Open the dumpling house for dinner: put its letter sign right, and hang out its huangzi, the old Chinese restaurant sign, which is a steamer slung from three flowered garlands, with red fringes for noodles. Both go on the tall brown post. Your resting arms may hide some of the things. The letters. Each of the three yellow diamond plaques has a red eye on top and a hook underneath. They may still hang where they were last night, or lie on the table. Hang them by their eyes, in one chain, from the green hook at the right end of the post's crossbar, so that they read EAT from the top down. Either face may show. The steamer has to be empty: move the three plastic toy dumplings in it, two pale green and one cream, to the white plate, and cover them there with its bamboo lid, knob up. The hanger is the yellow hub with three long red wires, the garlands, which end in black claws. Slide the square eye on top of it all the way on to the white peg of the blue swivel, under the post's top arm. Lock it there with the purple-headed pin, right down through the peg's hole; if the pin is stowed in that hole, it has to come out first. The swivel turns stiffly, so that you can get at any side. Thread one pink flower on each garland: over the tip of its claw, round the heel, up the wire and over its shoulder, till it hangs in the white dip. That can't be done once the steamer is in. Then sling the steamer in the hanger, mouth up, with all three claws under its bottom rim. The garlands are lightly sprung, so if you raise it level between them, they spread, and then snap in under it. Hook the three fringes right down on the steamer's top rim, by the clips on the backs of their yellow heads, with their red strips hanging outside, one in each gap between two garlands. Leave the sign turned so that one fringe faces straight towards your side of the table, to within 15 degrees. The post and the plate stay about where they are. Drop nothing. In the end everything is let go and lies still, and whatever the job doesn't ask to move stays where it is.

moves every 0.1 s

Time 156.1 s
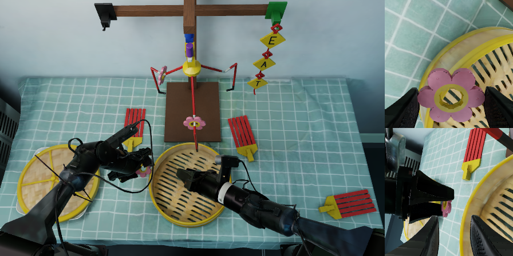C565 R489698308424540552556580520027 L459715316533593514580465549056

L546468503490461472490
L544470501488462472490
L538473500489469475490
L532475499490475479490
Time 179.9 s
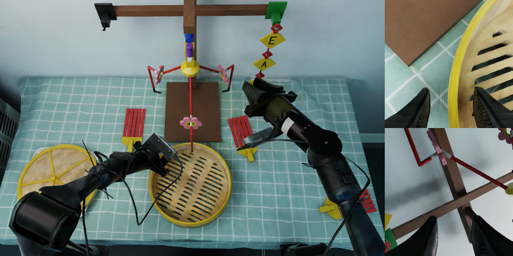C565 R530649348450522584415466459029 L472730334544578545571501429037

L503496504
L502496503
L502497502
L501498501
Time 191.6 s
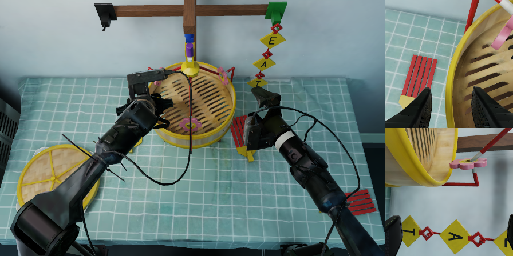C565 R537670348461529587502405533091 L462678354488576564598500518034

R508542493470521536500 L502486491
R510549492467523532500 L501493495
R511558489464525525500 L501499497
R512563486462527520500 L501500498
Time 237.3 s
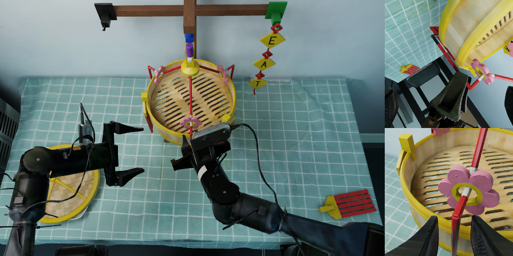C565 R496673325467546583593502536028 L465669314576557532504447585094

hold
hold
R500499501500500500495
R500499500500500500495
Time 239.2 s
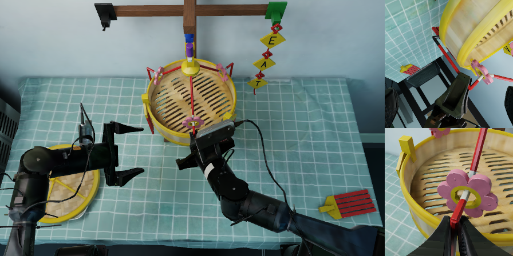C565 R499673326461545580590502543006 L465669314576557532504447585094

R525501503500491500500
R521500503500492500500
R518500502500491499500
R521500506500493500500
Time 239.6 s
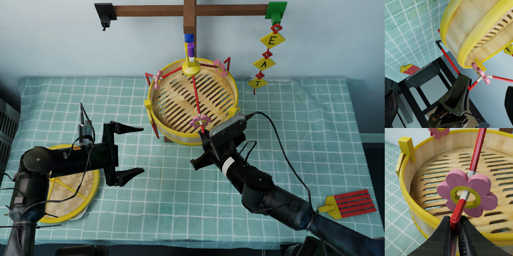C565 R504673327452545575584499554006 L465669314576557532504447585094

R526500510499496501500
R526500511500497501500
R523499510500498501500
R520499509499499502500
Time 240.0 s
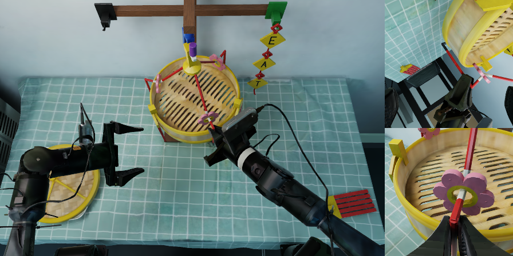C565 R511673330448546572580498559006 L465669314576557532504447585094

R519499509499499501500
R517500509499498501500
R515500508499498501500
R513501507499496501500
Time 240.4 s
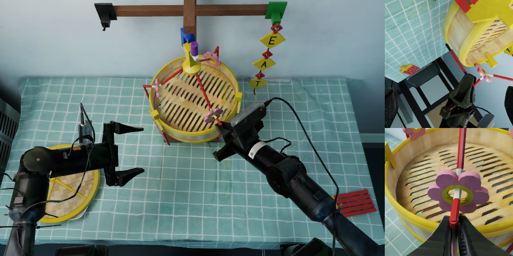C565 R515673333445546570578499562006 L465669314576557532504447585094

R512501507499495501500
R513501510499494501500
R513501512498495502500
R513501515498493502500
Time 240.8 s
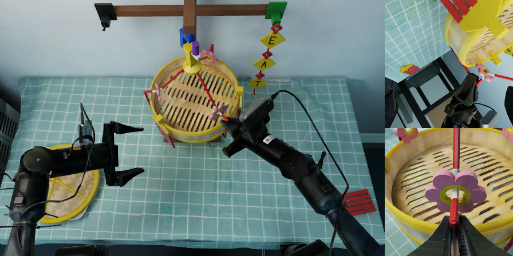C565 R519673336440546565574499568006 L465669314576557532504447585094

R513501517498492502500
R513501518498494502500
R513500518498496502500
R512500518499496502500
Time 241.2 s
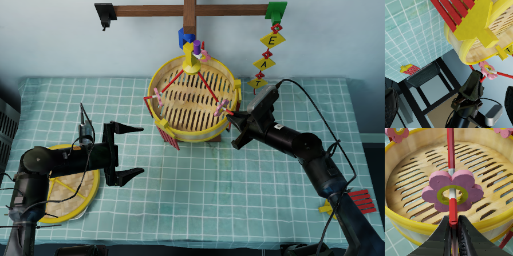C565 R522673340434547559567500575006 L465669314576557532504447585094

R511500519499495502500
R511499520499497502500
R512499522
R511499519499501502500
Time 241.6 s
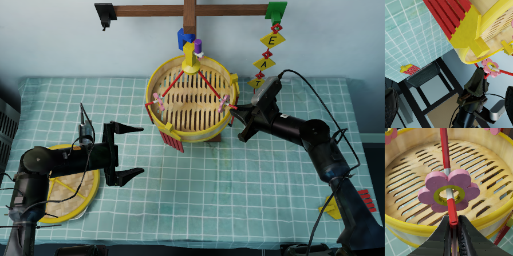C565 R525673345430548554561501579006 L465669314576557532504447585094

R509499517500501503500
R507498517499499503500
R506498518499496503500
R506498520499496502500
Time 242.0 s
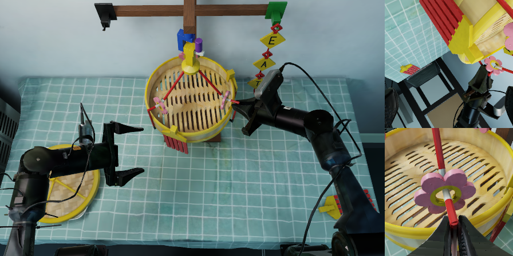C565 R526674349427547550557501582006 L465669314576557532504447585094

R506498519
R506497518500500502500
R505497516500500502500
R505497515
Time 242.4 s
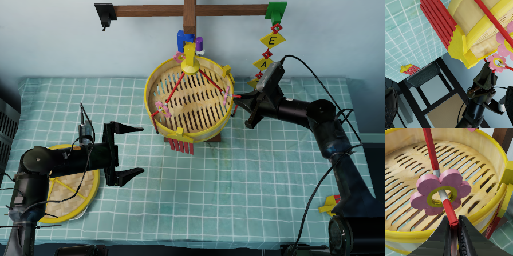C565 R527674353426547547554502584006 L465669314576557532504447585094

R504497514
R504497513500500502500
R504498512
R503498509
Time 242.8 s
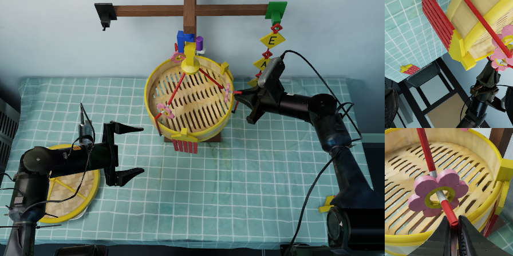C565 R528673356425547546553501585006 L465669314576557532504447585094

R503498507
R502498505
R502498505
R502498505
R502498505
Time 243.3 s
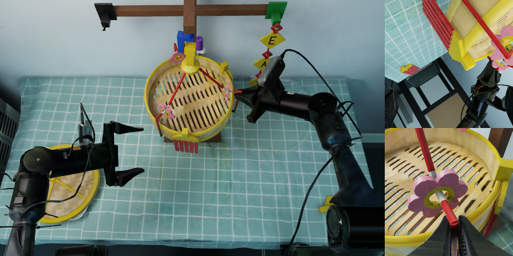C565 R528673357425547546553501585006 L465669314576557532504447585094

R502498504
R502499503
R502499502
R501499502
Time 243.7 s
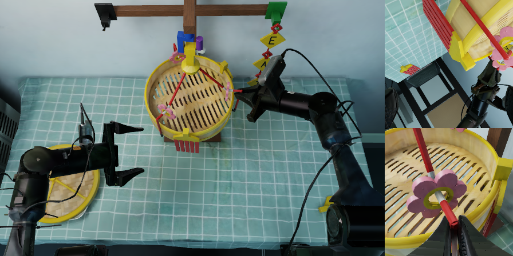C565 R528673357424546546553502585006 L465669314576557532504447585094

R501499501
hold
hold
R501499501500501500540
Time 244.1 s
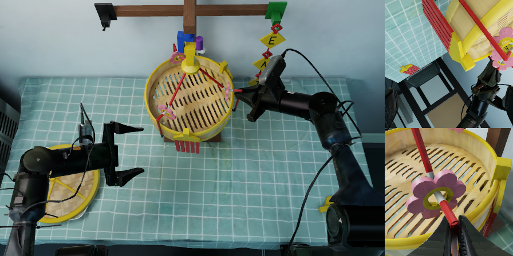C565 R529673357425546547554503584012 L465669314576557532504447585094

R501499501500500500540
R499500499501499499540
R497499496502497498540
R497499496502497498540
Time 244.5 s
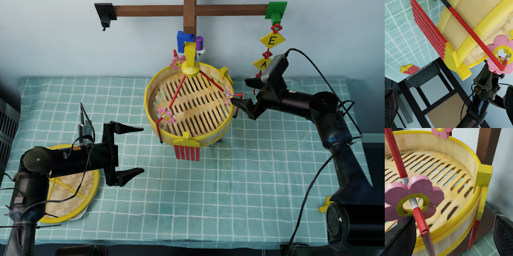C565 R530673359426546549557505582075 L465669314576557532504447585094

R497499496501497499525
R497499497501498499509
R497499497
R498499498
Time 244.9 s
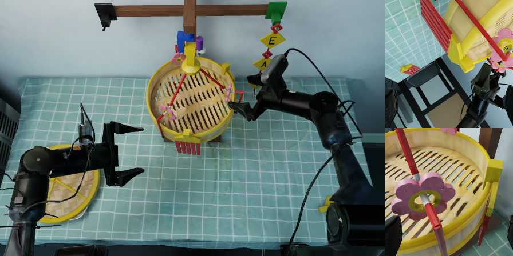C565 R530673359426546548556504583091 L465669314576557532504447585094

R499499498
R499499498
R508494490500498500500
R517488483
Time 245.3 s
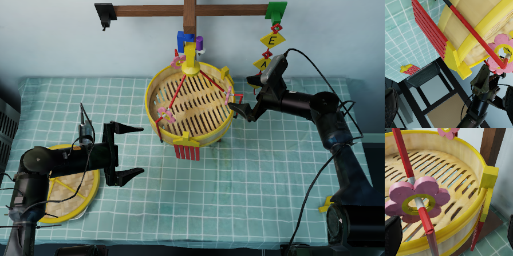C565 R530672357425546547554503584091 L465669314576557532504447585094

R528490479494504500500
R536496479488510499500
R541512474477520499500
R545523470469528499500
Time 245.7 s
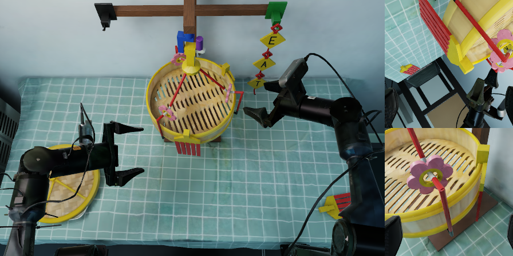C565 R541670349431553549564512576091 L465669314576557532504447585094

R546532467466534500500
R546536466466536500500
R545538467469539501500
R545539467471540501500
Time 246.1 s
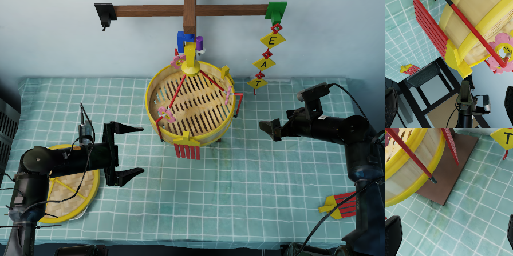C565 R554680337451572549586533539091 L465669314576557532504447585094

R545539467474542501500
R547539468476544500500
R547539469479545499500
R547539469481546499500
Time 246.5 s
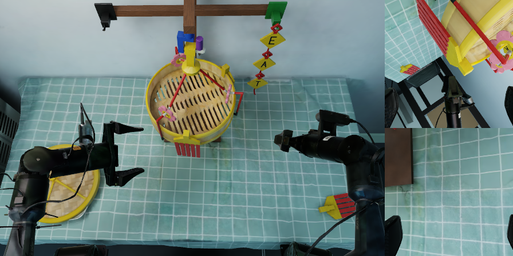C565 R567691324473585545592536487091 L465669314576557532504447585094

R548539468484547498500
R548538467486547497500
R549539465488548495500
R550539464490548493500
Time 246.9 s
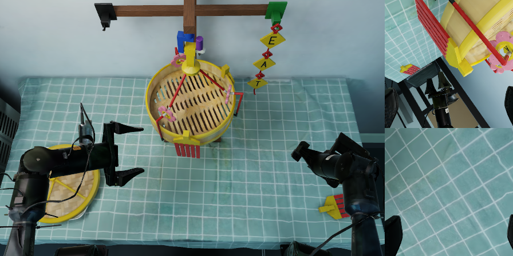C565 R580703312498593537575526438091 L465669314576557532504447585094

R552540462493548491500
R553540461495547489500
R553541459496543486500
R552542457496539484500
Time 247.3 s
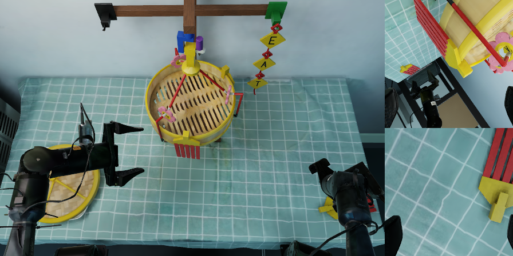C565 R596715298526594523538512408091 L465669314576557532504447585094

R541537461495527485500
R531533466494518488500
R517521479496508493500
R508512490498504497500
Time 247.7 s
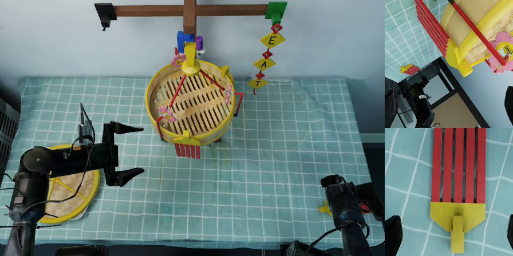C565 R604723289542590511520503402091 L465669314576557532504447585094

R502507496
R500506497
R500506497
R500506497
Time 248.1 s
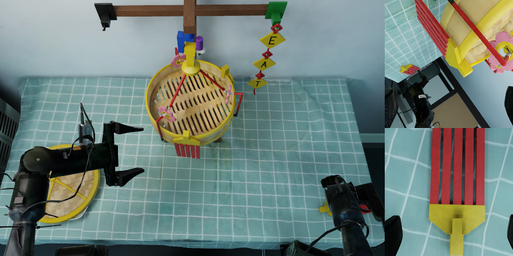C565 R605724289543590511519503402091 L465669314576557532504447585094

R500505497
R500503498
R500501499
hold
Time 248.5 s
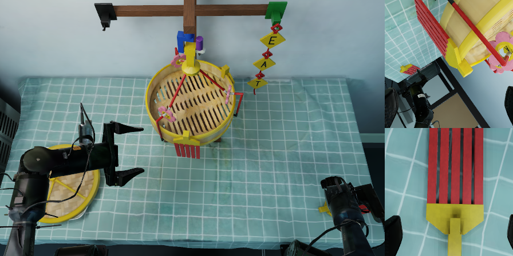C565 R605725288542590510519502402091 L465669314576557532504447585094

hold
R505510503501501500500
R509519505503502500500
R509517506503502500500
R507516503
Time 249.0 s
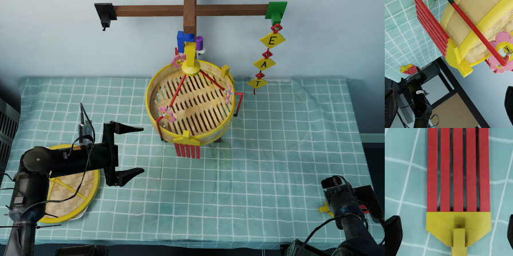C565 R607730289542590511517505402091 L465669314576557532504447585094

R506514501500501500500
R505513499
R505511500
R505510500
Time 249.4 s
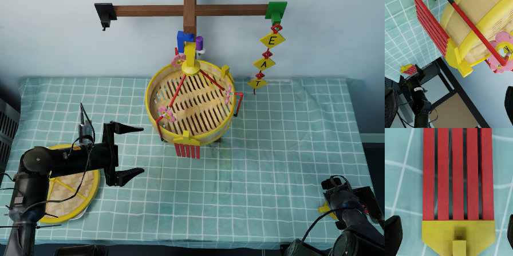C565 R609734289542590511516504401091 L465669314576557532504447585094

R504509500
R504508500
R503508499499500500500
R503508499
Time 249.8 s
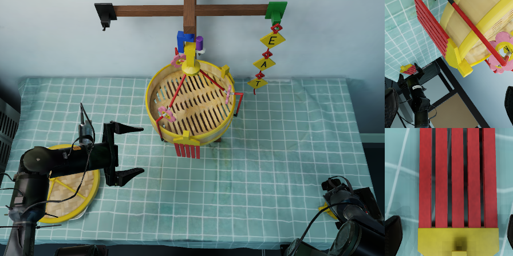C565 R610737289542590510516504401091 L465669314576557532504447585094

R503506499
R502503499
hold
hold
